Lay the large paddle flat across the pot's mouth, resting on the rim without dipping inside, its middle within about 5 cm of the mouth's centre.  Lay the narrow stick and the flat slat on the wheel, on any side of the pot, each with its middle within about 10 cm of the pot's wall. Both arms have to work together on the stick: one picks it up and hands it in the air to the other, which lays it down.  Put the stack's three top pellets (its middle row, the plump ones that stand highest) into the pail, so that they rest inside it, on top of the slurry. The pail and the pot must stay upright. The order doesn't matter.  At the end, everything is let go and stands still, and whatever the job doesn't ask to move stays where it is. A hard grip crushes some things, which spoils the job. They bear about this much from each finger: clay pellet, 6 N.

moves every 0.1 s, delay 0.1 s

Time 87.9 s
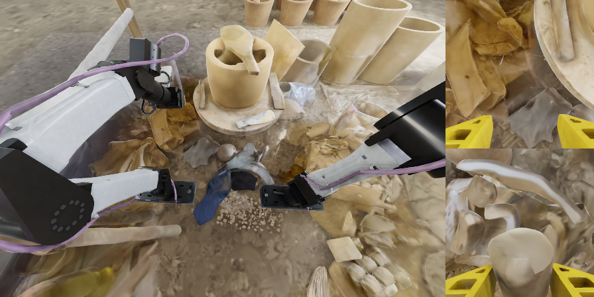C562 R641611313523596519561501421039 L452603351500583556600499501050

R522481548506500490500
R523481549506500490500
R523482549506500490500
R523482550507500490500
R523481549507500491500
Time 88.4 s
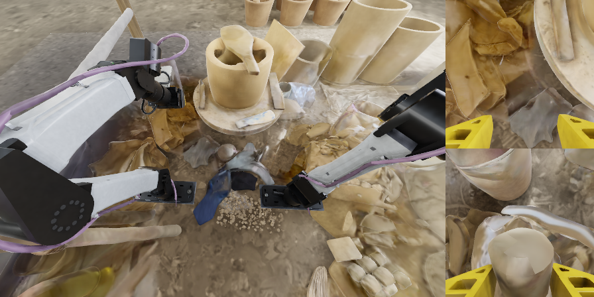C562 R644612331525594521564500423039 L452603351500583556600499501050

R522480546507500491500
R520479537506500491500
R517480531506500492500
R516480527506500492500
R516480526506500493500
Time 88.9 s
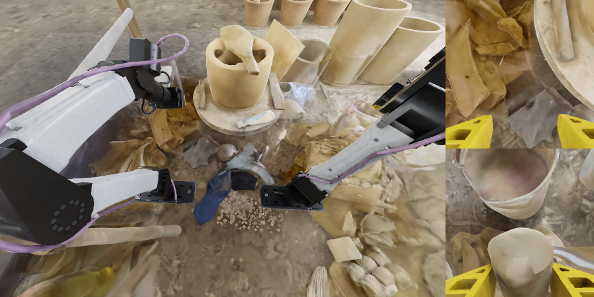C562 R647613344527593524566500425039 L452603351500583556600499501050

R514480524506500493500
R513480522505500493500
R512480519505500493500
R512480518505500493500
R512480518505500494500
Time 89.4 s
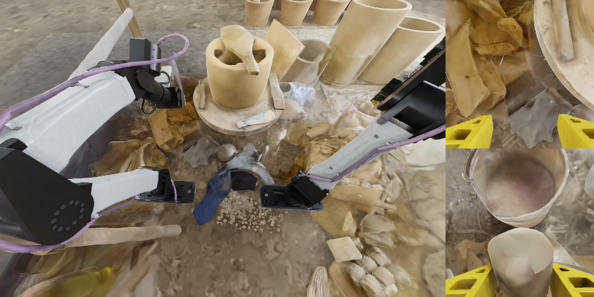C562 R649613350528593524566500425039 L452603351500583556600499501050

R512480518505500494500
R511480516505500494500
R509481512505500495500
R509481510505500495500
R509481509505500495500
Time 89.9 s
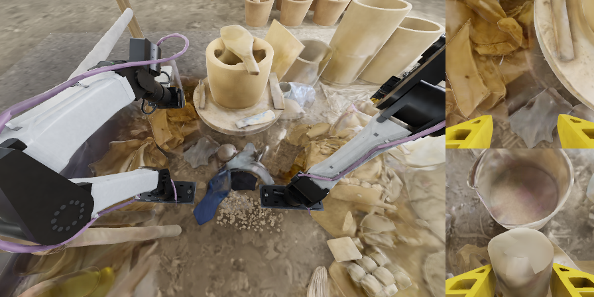C562 R650613353529592525566500425039 L452603351500583556600499501050

R509481509505500495500
R509480509505500495500
R509480509505500495500
R507483508504500495500
R504489505503500497500
R502494503
R501495502
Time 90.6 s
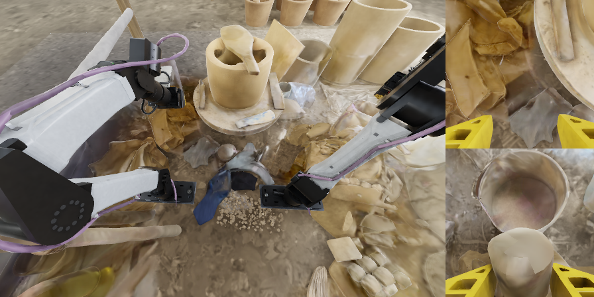C562 R652610354532591528566500425039 L452603351500583556600499501050

R501495502
R501495502
R501496501
R500496501
R500497501
R500497500
R500497500
R500497500
R500497500
R500498499
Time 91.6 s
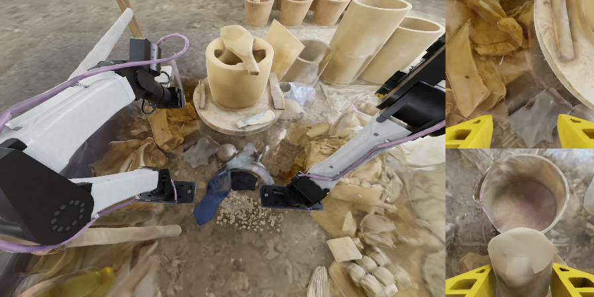C562 R652609355533590529566500425039 L452603351500583556600499501050

hold
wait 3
R506505503499506495500
R512510508498511491500
R519517512497517487500
R523526513495521486500
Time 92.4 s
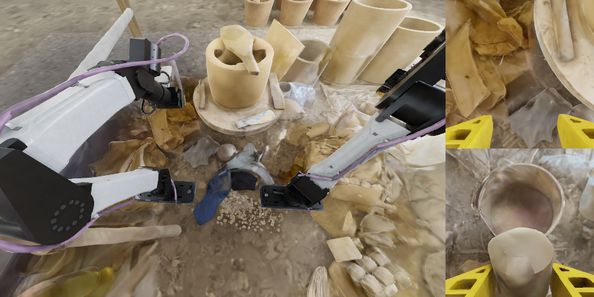C562 R654608357539588528563497422039 L452603351500583556600499501050

R527536512492524485500
R531545509490526486500
R533543509489526485500
R534535509489527483500
R535530507488526483500
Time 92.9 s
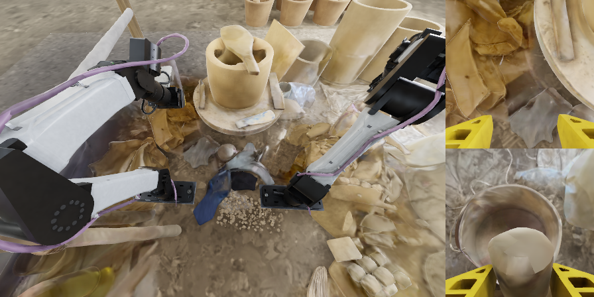C562 R661617365558581510541481411039 L452603351500583556600499501050

R533532505487526484500
R526543494486521493500
R519553483486517501500
R512556476486512506500
R507546477488509507500
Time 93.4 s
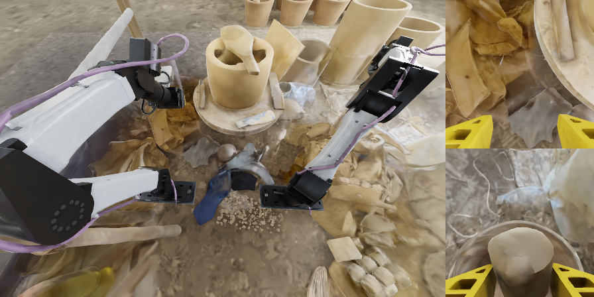C562 R673628373569572491517472405039 L452603351500583556600499501050

R507541476490507505500
R507537477491506504500
R506534479491505503500
R505537481491504503500
R504538482491503503500
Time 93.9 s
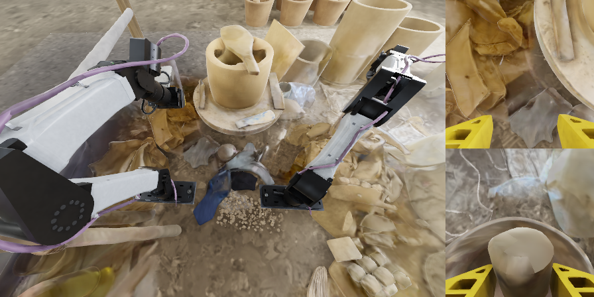C562 R675633370566574487514471405039 L452603351500583556600499501050

R505535483492503503500
R506534483492503503500
R505535484492503503500
R505534485493503503500
R504532485493502503500
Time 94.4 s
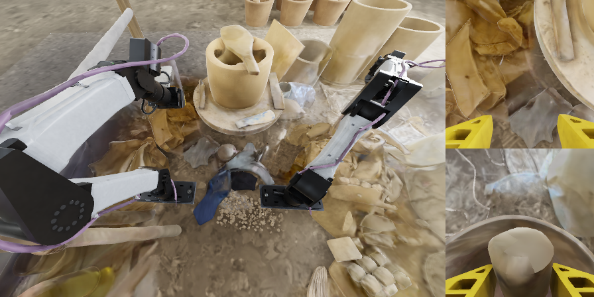C562 R676637369566574486514470406039 L452603351500583556600499501050

R504530486493502502500
R504528486494502502500
R503528486493502502500
R502528486493502503505
R501529485493502503505
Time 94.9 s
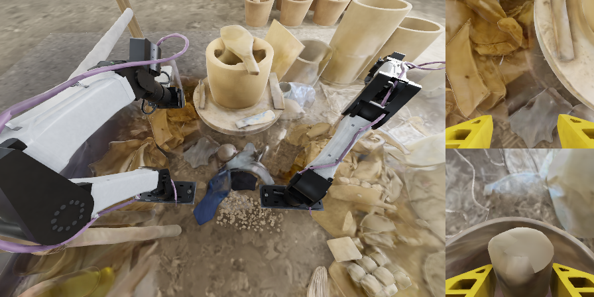C562 R677638369566574486513470405040 L452603351500583556600499501050

R501528486493502503500
R501528485492502503500
R500528485492502503500
R499521489494501503500
R498509493496500502500
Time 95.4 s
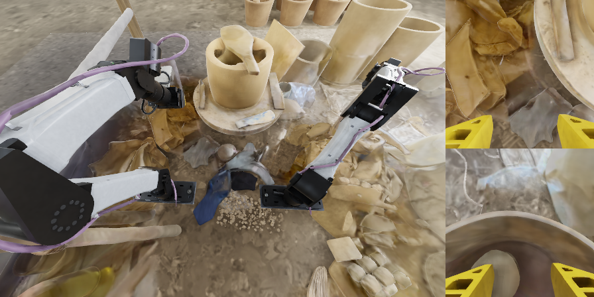C562 R677643367565574482512467406043 L452603351500583556600499501050

R497501497
R497501497
R497501497
R497501497
R497501497
R497501498
R497501498
R498501498
R498501499
hold
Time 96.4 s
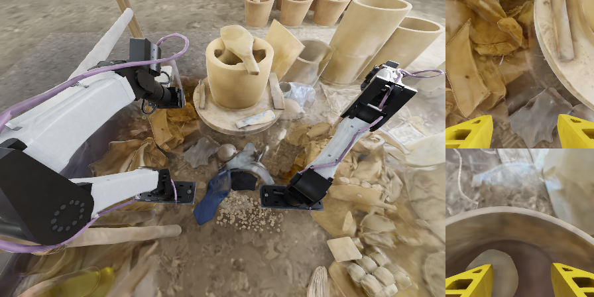C562 R677645366564574481512465407044 L452603351500583556600499501050

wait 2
R495488501
R490477503500500500500
R486465504500499498500
R484453506501499496500
R482445509504497492500
R485437516508495487500
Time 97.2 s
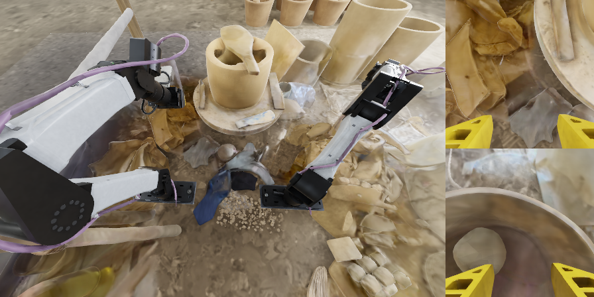C562 R673641362561575476514460410044 L452603351500583556600499501050

R486436513513490490500
R491436512519486493500
R492444510522483499500
R492451513524481503500
R494456512523480506500
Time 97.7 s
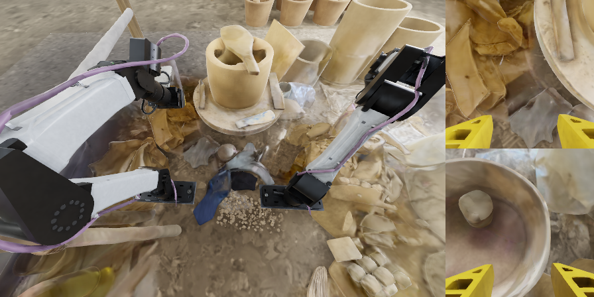C562 R661628358561579487528464411044 L452603351500583556600499501050

R491461510521479508500
R487462506520478510500
R483462502519477511500
R483463494516479510500
R483466486513482509500
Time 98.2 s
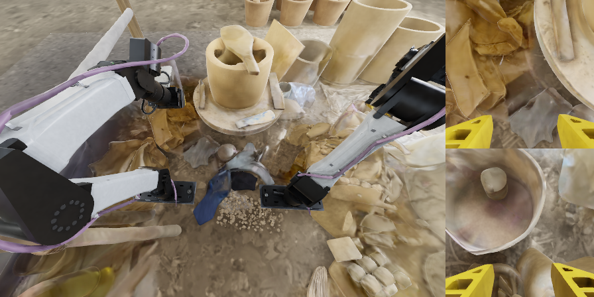C562 R655620351544589510551484415044 L452603351500583556600499501050

R483470482511485508500
R486475478509489506500
R489478476507493504500
R491480474506495502500
R493481473506497500500
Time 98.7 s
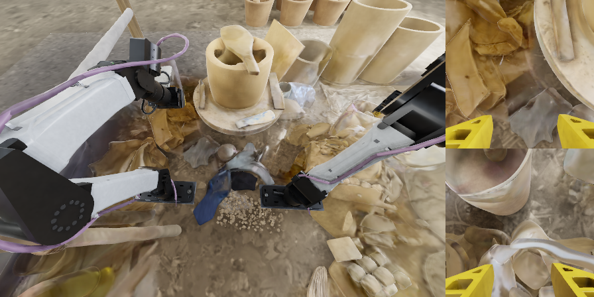C562 R648616336529594516560495420044 L452603351500583556600499501050

R495481471506499499500
R498481471506500498500
R500481471505500498500
R500483471505500498500
R499485471505500498500
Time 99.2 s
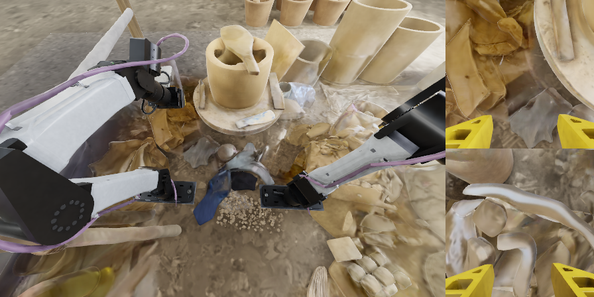C562 R644615318523596513558497419044 L452603351500583556600499501050

R499487470505500498500
R500488469504500498500
R501488470504499497500
R501491469504499497500
R501493469504499497500
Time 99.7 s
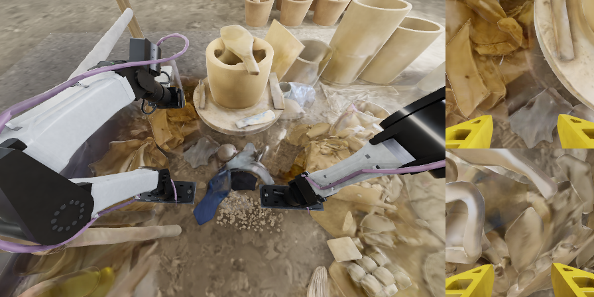C562 R640616300518598510554498416044 L452603351500583556600499501050

R503493469504499496500
R504495469504499496510
R505496469503499496510
R506498469503499496506
R507499469503498496500
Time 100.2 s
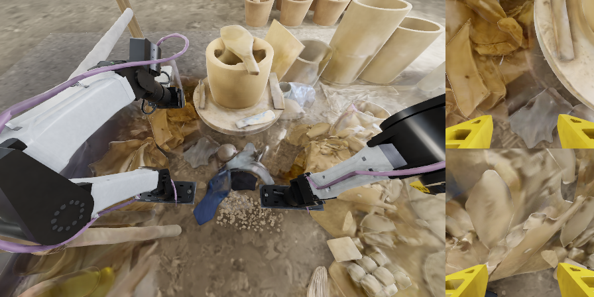C562 R637619283513599507551500414053 L452603351500583556600499501050

R508501468503498495500
R508503468503498495500
R509507468502498496500
R512509468502498495500
R514512468502498495500
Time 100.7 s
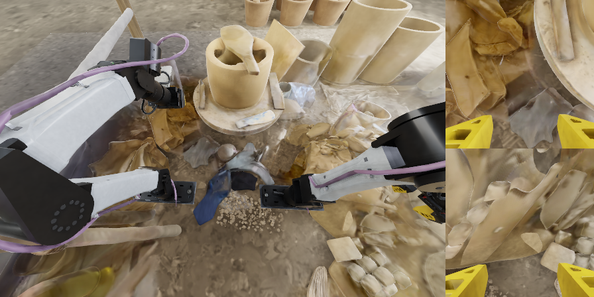C562 R634622266510599506548501412053 L452603351500583556600499501050

R514515467502499496500
R515516466501499496500
R516516465501498495500
R517516464501498495500
R517515462500499494500
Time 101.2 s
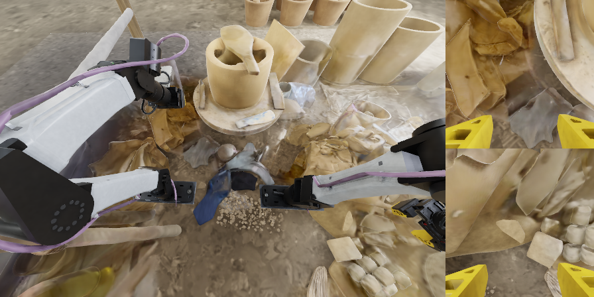C562 R632630251505600506546503411053 L452603351500583556600499501050

R519514461499499494500
R521512459498499493500
R523512456497499493500
R522512454497499493500
R521513453496499494500
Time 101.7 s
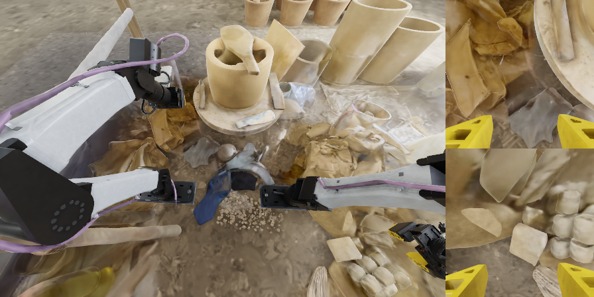C562 R630639237501600507543506410053 L452603351500583556600499501050

R520513452496500495500
R520513452496500495500
R519517453496500496500
R517519457495500496500
R516519463495499496500
